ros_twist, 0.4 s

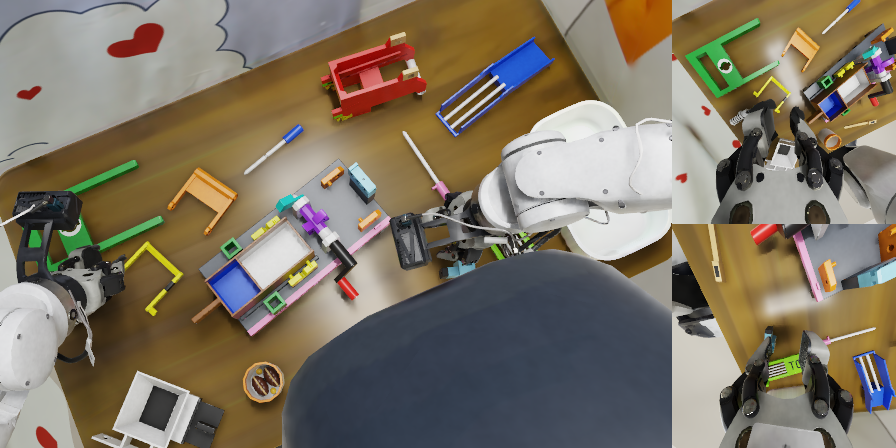R 277 -187 117, 6 35 -94, 98 -20 -1, 39. L 418 244 201, 37 -30 -88, -41 -90 14, 19. Camera 179 25 1030, 20 -9 -98, -42 -91 0

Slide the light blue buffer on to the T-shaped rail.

right_twist: {linear: {x: -0.065, y: -0.068, z: -0.088}, angular: {x: -0.13, y: 0.02, z: -0.19}}
right_gripper: {position: 0.042}
left_twist: {linear: {x: 0.000, y: 0.000, z: 0.000}, angular: {x: 0.00, y: 0.00, z: 0.00}}
left_gripper: {position: 0.018}
